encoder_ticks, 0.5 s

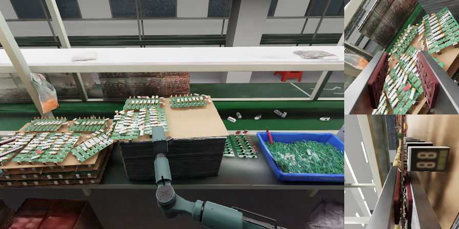R joints 146 -118 13 40 -52 -59 10, 682 69 280, 99 16 1, 1 1 -100, 2. L joints -51 -28 50 -139 -49 31 24, 540 518 343, 91 -26 -33, -42 -58 -69, 24. Base. Camera 157 1 715, 83 1 -56, 0 -100 -1
3708,703,2193,2504,1459,1381,2160,2,1468,1728,2617,469,1491,2399,2323,24,0,0,2048

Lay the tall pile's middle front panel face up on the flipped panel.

3683,759,2282,2682,1472,1363,2031,0,1468,1728,2617,469,1491,2400,2323,23,0,0,2048
